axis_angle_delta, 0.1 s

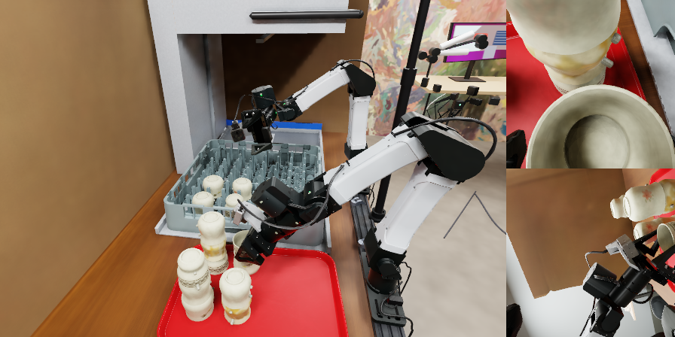R 370 -7 277, 15 98 -10, -26 -6 -96, 90. L 335 240 93, 67 -13 -73, -18 -98 2, 84. Camera 207 764 624, 17 -85 -49, -98 -19 -2

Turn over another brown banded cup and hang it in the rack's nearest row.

right position: 0.0 0.0 0.0; gripper: 9.0
left position: 0.1 -0.2 0.1; rotation: 0.39 -0.15 -0.91 1.2; gripper: 8.4
